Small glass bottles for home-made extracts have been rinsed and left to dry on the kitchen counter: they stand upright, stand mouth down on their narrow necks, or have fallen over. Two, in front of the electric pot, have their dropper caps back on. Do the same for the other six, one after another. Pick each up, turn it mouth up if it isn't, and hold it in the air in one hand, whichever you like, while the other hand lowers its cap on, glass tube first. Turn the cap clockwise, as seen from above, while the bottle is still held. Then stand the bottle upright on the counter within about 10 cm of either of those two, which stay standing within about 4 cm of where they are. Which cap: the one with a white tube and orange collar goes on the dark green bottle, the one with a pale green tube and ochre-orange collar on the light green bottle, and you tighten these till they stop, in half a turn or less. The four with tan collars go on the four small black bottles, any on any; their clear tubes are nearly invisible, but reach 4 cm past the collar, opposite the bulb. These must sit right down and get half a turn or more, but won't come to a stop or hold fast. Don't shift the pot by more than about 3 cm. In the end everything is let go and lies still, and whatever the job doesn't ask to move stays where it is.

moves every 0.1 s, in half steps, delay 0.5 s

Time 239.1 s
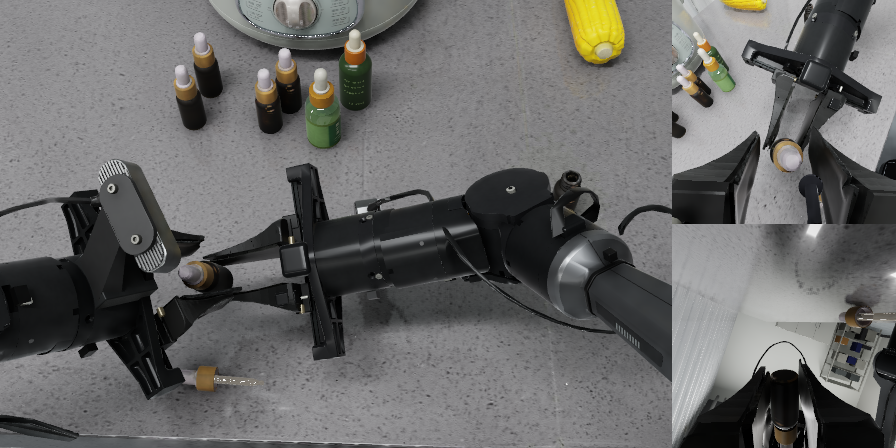C559 R467655328405532499513537408021 L468646324561563548544524413037

L501508494499502502485
L501506494499502502485
L500506496499502502485
L498504495499502502487
L498504495499502502492
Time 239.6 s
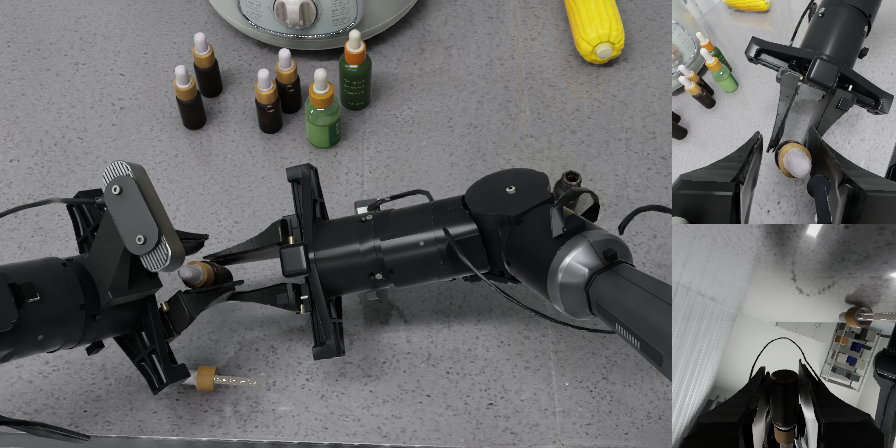C559 R467655328405532499513537408021 L468647326561562550545526414032

L500504496499502502492
R499500497498498499517 L500504496499502502492
R499500497498498499517 L500504496
R499500497498498499511 L499504497
hold
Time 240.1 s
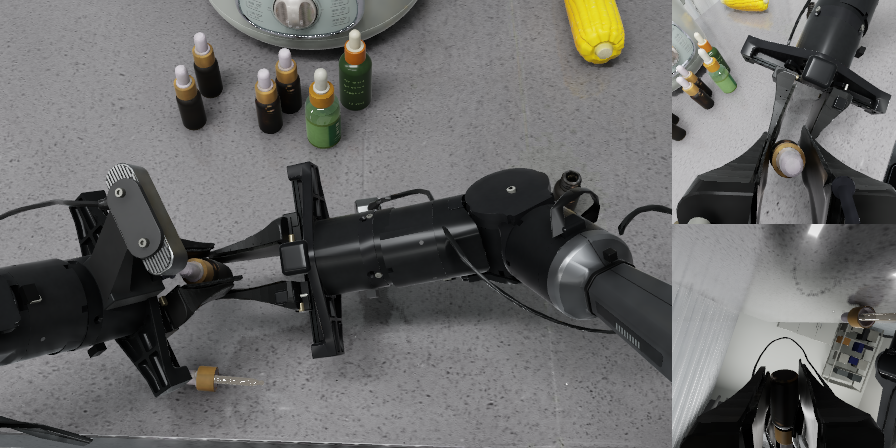C559 R467655328405532500512537408021 L468648325561562550544526414022

hold
hold
R520496506 L499482502498498499490
R541496508504500497500 L495464504496494500490
R554494510508502488500 L497470537488488501490
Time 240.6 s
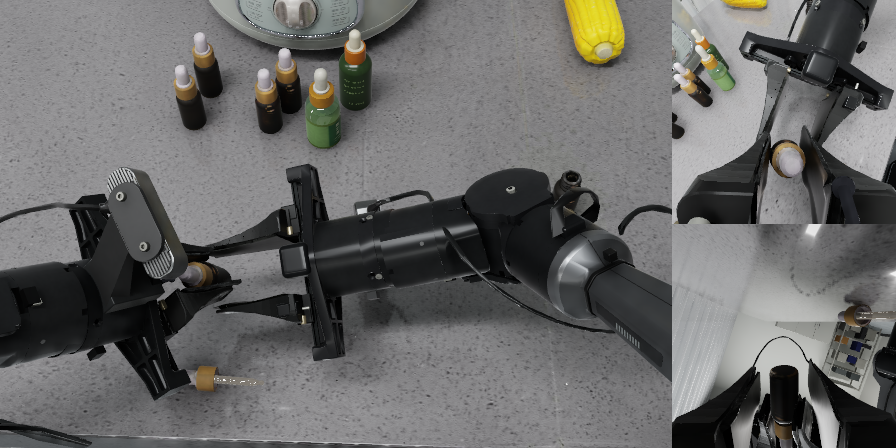C559 R467655328405532499513536408037 L468648325561563549544526414022

R554490510513504480500 L498482564484482501490
R538494504509504482500 L499496558487484500490
R530496511512508481500 L498504564486482502490
R529496522515512479500 L500504574486480502490
R529494526517514480500 L498500578487478500490
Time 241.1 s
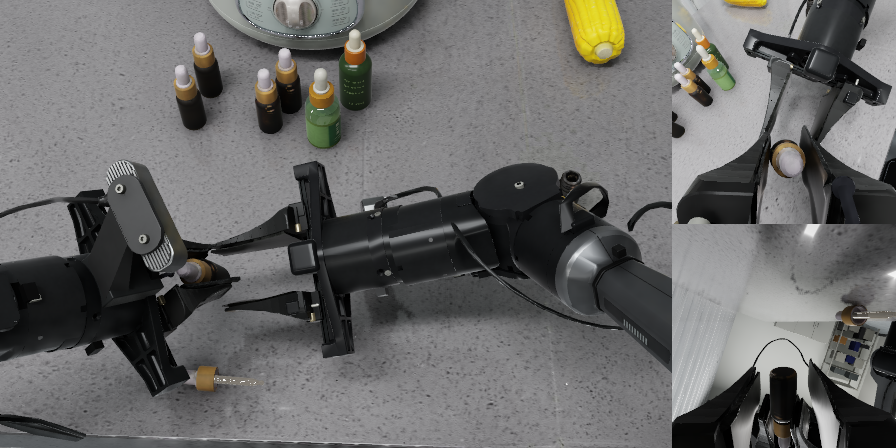C559 R470654328406533499514536408037 L468646326560564548544524414022

R528492533522516480500 L498502582488476501490
R526490536527516482500 L496500586488474501490
R525492540528518485500 L496498586488474501490
R523492543532518485500 L495496588490472502490
R523496543537516485500 L495494588491472500490
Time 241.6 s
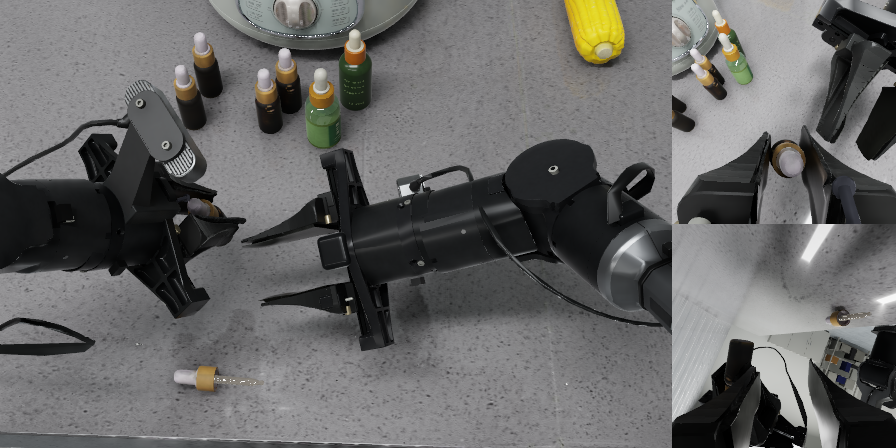C559 R476652328410544501519542411037 L468648338553571546553514416022

R521502538532514485500 L494488573496476500490
R523504539535514484500 L494486573498476499490
R527506543540514483500 L494484578500474500490
R532506548546516481500 L493490575503474499490
R535506550549516478500 L492496563505476498490
